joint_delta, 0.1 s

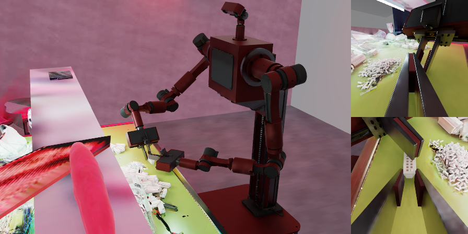R joints 138 -88 -117 -56 60 89 -73, 470 -32 17, -8 64 -76, 99 12 0, 16. L joints -80 -91 139 -91 -24 -4 33, 467 7 37, 69 -73 -3, -73 -69 0, 0. Camera 952 1673 878, -33 -88 -34, -94 35 0

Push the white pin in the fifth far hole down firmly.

R500500500500500500499489 L502498494494501524500500
